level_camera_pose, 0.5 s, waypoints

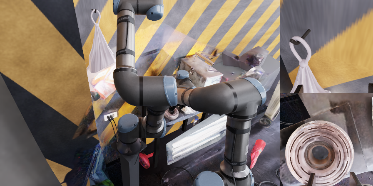R 247 987 972, 0 100 0, 95 0 30, 51. L -111 365 1134, -66 57 50, 60 0 80, 87. Camera 1041, 0 64 76, 100 0 0
R562747493500600500595500530051 L472591534434557550560500580087

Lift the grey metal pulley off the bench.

R563748501500600500595500530051
